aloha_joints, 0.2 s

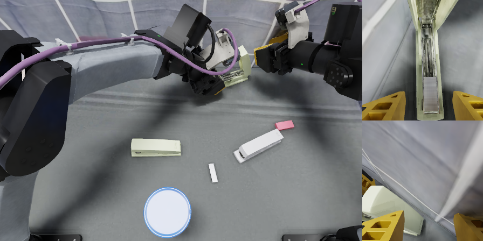R joints 5 97 53 9 -26 -17, 442 -200 120, 69 50 -52, 59 -81 -1, 43. L joints -39 131 96 -18 20 23, 408 -89 41, 23 -63 -74, -93 -36 1, 41. Camera 53 2 554, 41 0 -91, 0 -100 0
[-0.676, 2.295, 1.682, -0.306, 0.355, 0.405, 0.44, 0.088, 1.694, 0.920, 0.151, -0.461, -0.295, 0.46]

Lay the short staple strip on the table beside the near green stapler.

[-0.676, 2.283, 1.679, -0.309, 0.354, 0.404, 0.44, 0.088, 1.694, 0.920, 0.151, -0.461, -0.295, 0.46]
